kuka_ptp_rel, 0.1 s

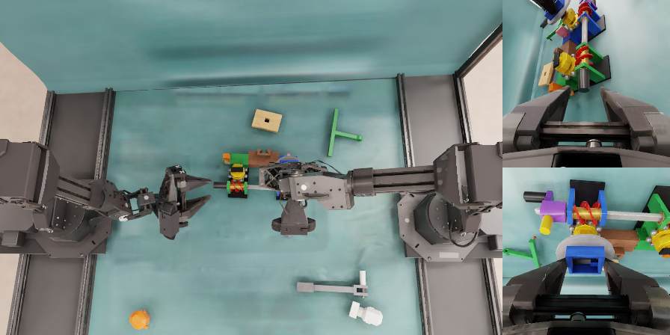R joints -3 11 16 -26 64 -81, 103 -83 114, 40 0 -92, 0 100 0, 45. L joints 1 8 69 -20 -57 52, 65 122 67, 29 -88 -38, -74 4 -67, 39. Camera -159 -6 1039, 28 2 -96, 1 -100 -1

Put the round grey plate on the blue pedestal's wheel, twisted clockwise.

R: PTP_REL {A1 -0.11, A2 0.06, A3 0.10, A4 0.08, A5 -0.35, A6 0.08}
R: GRIP(23.7)
L: PTP_REL {A1 0.65, A2 0.78, A3 -0.55, A4 0.72, A5 -0.25, A6 -0.26}
L: GRIP(38.9)
